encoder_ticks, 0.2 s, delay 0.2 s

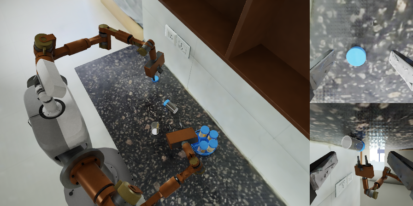R joints 117 -91 -77 -86 68 80 113, 475 -125 66, 25 89 -39, -96 27 0, 63. L joints 15 64 -25 -84 -70 87 1, 580 249 88, 12 -7 -99, -91 -40 -8, 67. Camera 73 -543 1185, 29 46 -84, 85 -52 0
3384,1013,1173,1068,2823,2956,3333,63,2214,2773,1759,1092,1252,3034,2059,67

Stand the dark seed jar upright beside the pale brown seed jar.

3384,1013,1173,1068,2823,2956,3333,62,2357,2782,1648,969,1322,2812,2119,66
